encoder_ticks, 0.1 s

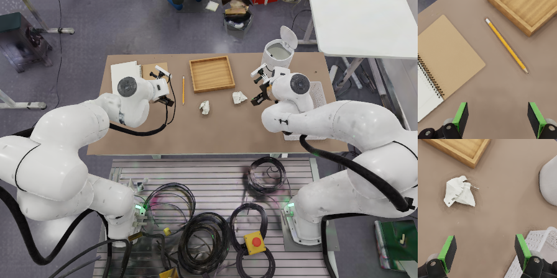R joints 20 -18 3 -157 1 170 -17, 471 -216 109, 48 19 -86, 60 -78 16, 82. L joints -17 -19 -4 -158 -1 170 12, 468 235 99, 46 -16 -87, -50 -86 -11, 82. Camera -213 16 1086, 43 1 -90, 0 -100 -1
2280,1843,2083,262,2061,3987,1858,82,1852,1837,2006,251,2040,3985,2185,82

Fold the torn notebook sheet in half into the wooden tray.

2280,1843,2083,262,2061,3987,1858,82,1837,1838,2040,260,2035,3966,2251,42
